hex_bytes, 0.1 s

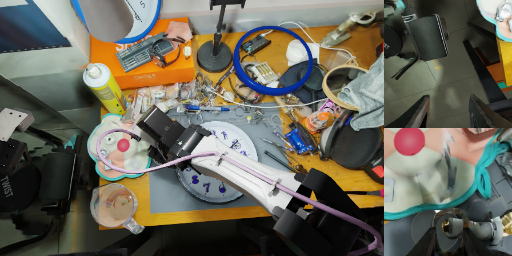R -85 696 155, -36 91 21, 47 -2 88, 23. L -386 572 94, 0 100 -1, 96 0 -27, 35. Camera 760, 0 96 28, 100 0 0

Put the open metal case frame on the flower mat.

88179C85582B8067AACC28008008008008008009C2
